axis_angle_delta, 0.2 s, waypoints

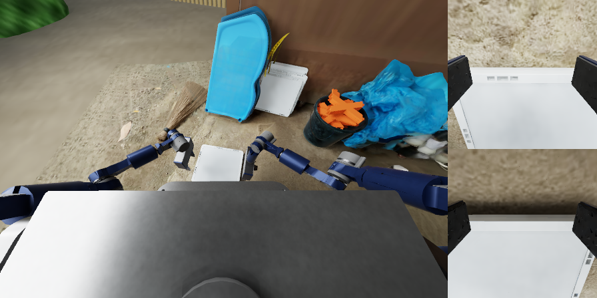R 413 -128 73, 1 3 -100, -98 20 0, 86. L 474 205 75, 0 -4 -100, 98 -18 1, 86. Base. Camera 119 -2 906, 47 0 -88, 0 -100 0

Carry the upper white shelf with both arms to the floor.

right position: -0.2 0.1 -1.8; rotation: 0.59 0.78 0.22 0.1
left position: -0.3 -0.1 -1.9; rotation: -0.22 0.78 -0.59 0.2
base: 0.0 0.0 0.0
